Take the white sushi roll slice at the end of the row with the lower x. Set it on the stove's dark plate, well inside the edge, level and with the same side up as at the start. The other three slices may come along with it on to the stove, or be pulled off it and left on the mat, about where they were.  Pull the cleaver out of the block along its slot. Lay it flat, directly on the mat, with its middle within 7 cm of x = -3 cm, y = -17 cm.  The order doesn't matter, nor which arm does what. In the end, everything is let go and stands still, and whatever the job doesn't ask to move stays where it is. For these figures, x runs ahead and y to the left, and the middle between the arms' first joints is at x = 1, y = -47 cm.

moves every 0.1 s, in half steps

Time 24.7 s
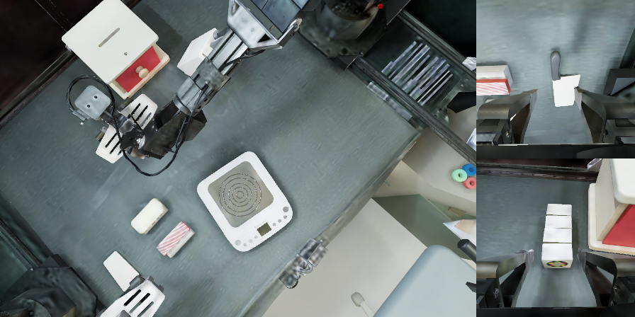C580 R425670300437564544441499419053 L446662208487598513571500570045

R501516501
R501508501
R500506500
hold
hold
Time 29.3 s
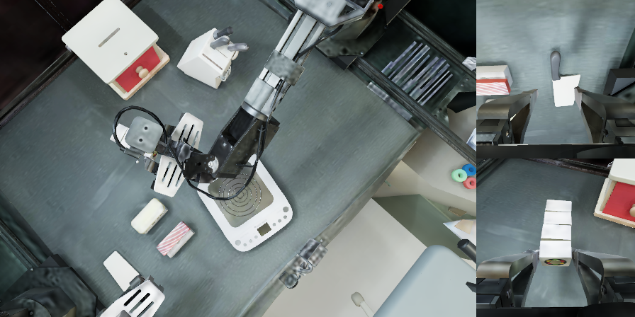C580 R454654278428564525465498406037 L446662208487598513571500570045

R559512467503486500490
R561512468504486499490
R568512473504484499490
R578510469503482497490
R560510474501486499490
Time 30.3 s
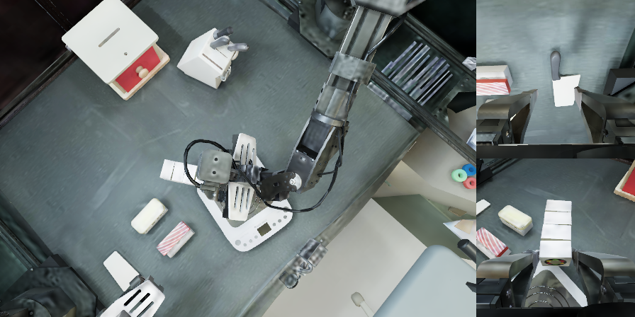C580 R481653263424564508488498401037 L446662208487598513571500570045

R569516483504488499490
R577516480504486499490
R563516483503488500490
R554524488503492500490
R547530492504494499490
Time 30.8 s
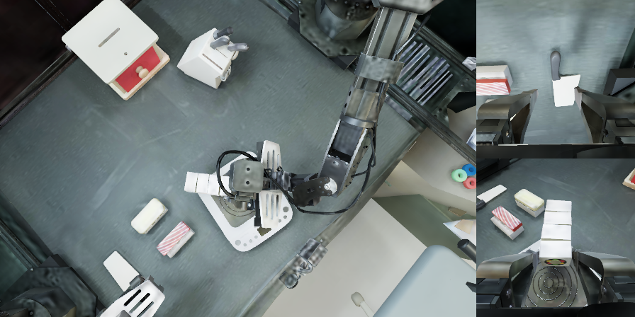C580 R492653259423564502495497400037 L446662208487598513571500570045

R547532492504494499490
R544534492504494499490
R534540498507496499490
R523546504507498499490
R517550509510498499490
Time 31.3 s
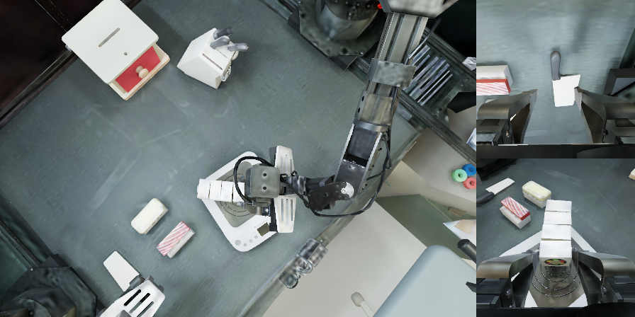C580 R498655256423564499498495400037 L446662208487598513571500570045

R514548509510498499490
R515546508510498499490
R517544506507498499490
R515544508507498499490
R515546508507498499490
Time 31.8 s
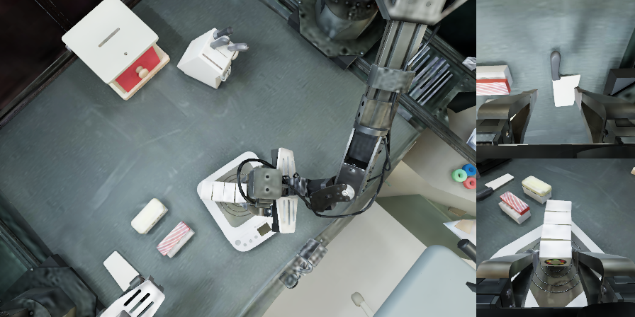C580 R499658255423564499498496400037 L446662208487598513571500570045

R512542510509498497490
R511536509509498497490
R511534512510498499490
R511534512510498499490
R510532510507500499490
R510532510510500499490
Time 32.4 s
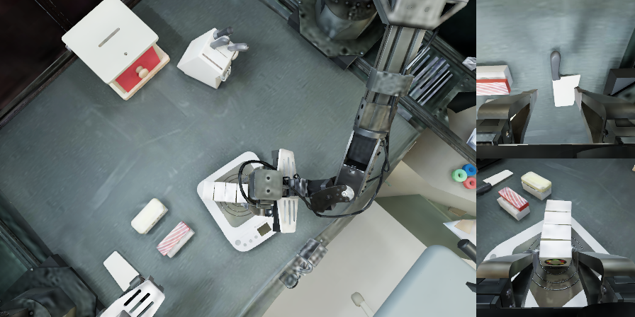C580 R500660256423564499498497400037 L446662208487598513571500570045

R508524509507500499490
R504514507
R501508504
R500504503
R500504503
R500504503
R500504503
R500504503
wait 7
R501502499500500500520
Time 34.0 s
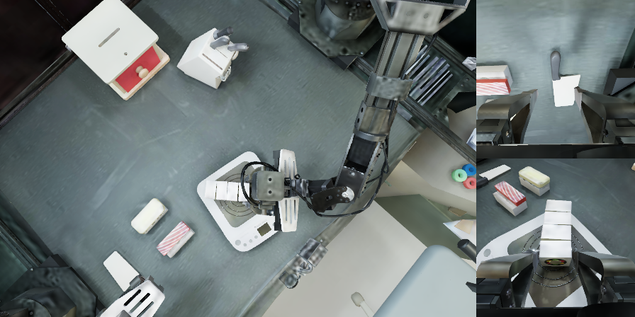C580 R501662256423564501499499400038 L446662208487598513571500570045

R501500499500500500520
R501502499500500500517
R497490497
R499492496
R499492496
R499492496
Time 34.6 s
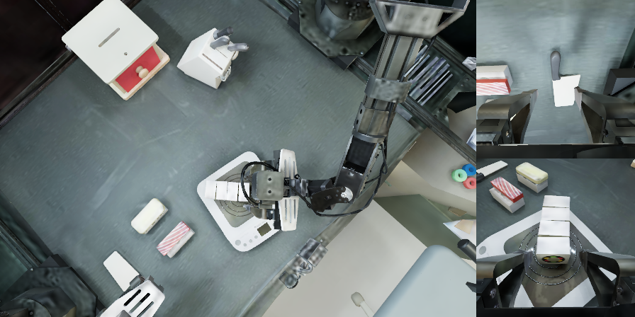C580 R501664257424565502498500400056 L446662208487598513571500570045

R500466497
R500442497
R510416499
R518402499
R535394503
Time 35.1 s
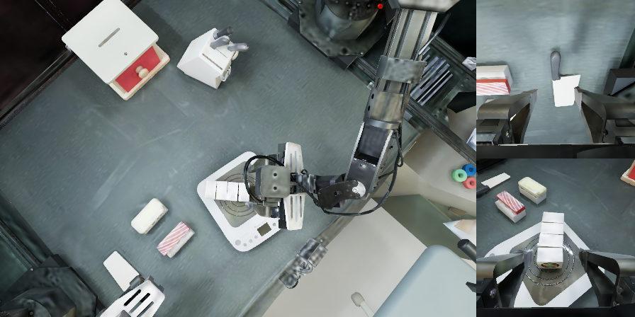C580 R503652258424564502498501400056 L446662208487598513571500570045

R549392506
R537426501
R519460496
R504484496
R499486496
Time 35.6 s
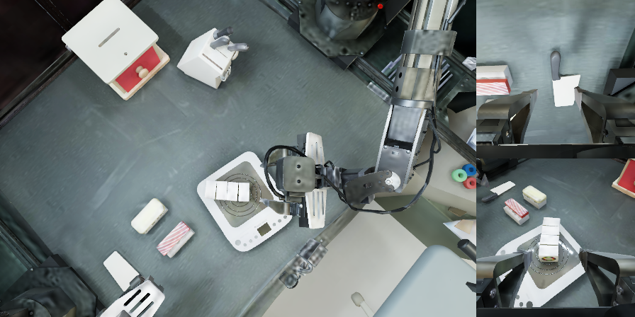C580 R509642259424564502498501400056 L446662208487598513571500570045

R499486496
R499486496
R499490496
R497494497
hold
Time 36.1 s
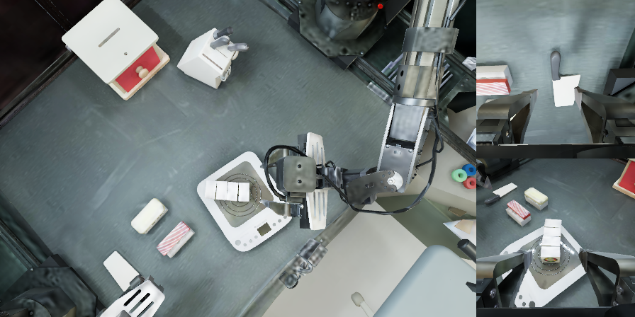C580 R509640259424565501499500400056 L446662208487598513571500570045

hold
hold
hold
hold
hold
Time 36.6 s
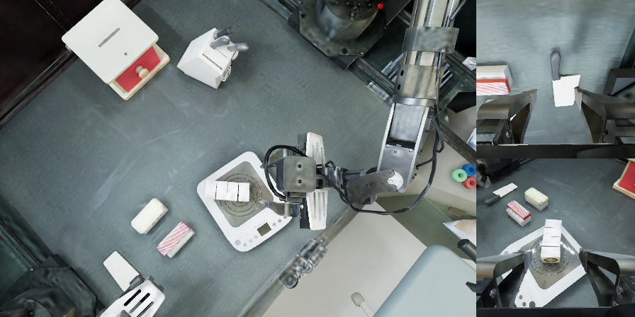C580 R509640259424565501499500400056 L446662208487598513571500570045

hold
hold
hold
hold
hold
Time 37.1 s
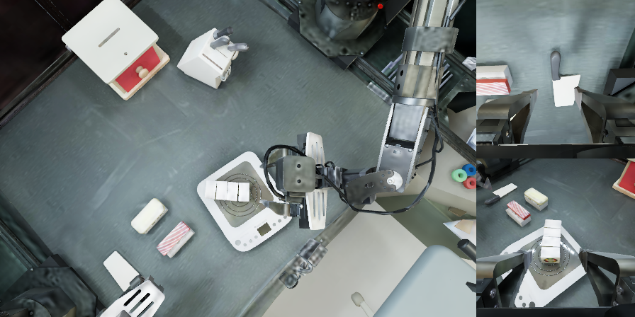C580 R508640259424565501499500400056 L446662208487598513571500570045

hold
hold
hold
hold
hold
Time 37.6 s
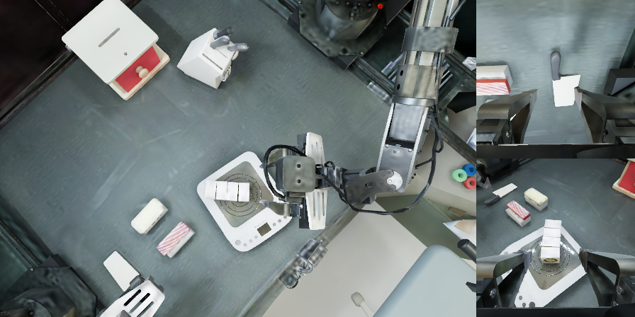C580 R508640259424565501499500400056 L446662208487598513571500570045

done
